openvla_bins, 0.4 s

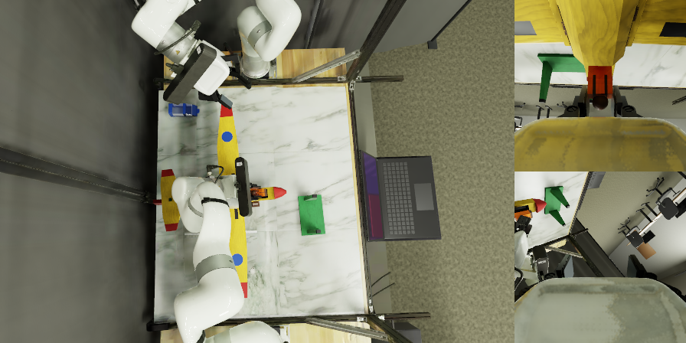R -47 -202 879, 75 53 39, 65 -54 -53, 73. L -4 71 1122, 70 6 71, -10 -98 18, 25. Camera 1284, 0 -17 -98

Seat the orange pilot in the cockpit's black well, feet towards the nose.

128 128 128 128 128 128 212 128 129 136 128 128 128 0
